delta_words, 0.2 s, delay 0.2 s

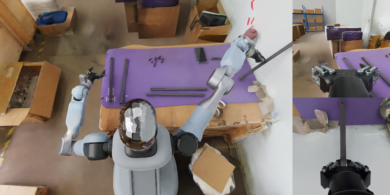R 821 859 736, 87 49 4, -4 0 100, 21. L -390 992 787, 22 30 93, 97 0 -23, 103. Camera 1111, -1 89 46, 100 1 0

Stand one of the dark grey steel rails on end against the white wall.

R right 2 down 6 tipaway 0 close 21
